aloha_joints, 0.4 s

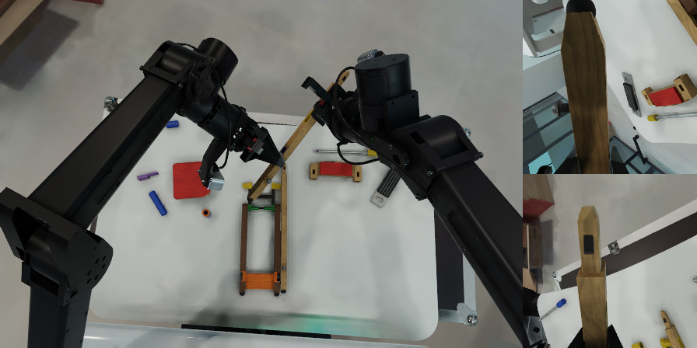R joints 23 109 91 -32 -7 56, 468 -81 211, 50 35 -79, -35 -75 -56, 12. L joints -23 139 126 -76 54 -160, 385 -11 182, -35 -76 -56, 50 35 -79, 18. Camera 226 3 759, 22 1 -98, 7 -100 0
[-0.404, 2.419, 2.192, -1.332, 0.947, -2.785, 0.20, 0.402, 1.908, 1.596, -0.558, -0.116, 0.975, 0.14]

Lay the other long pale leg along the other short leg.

[-0.404, 2.419, 2.192, -1.333, 0.947, -2.785, 0.35, 0.405, 1.908, 1.596, -0.558, -0.108, 0.973, 0.00]
